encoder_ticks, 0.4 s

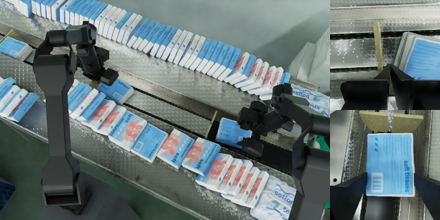R joints 10 147 99 -43 -24 -86, 430 -105 45, -7 40 -91, 99 12 -3, 77. L joints 29 149 107 -49 0 31, 403 471 41, -3 -2 -100, -4 -100 2, 0. Camera -1 -13 864, 43 21 -88, 43 -90 0
2158,3720,3176,1563,1777,1064,77,2373,3747,3265,1485,2052,2401,0

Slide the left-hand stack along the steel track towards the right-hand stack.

2158,3720,3176,1563,1777,1064,75,2373,3758,3261,1501,2052,2400,0
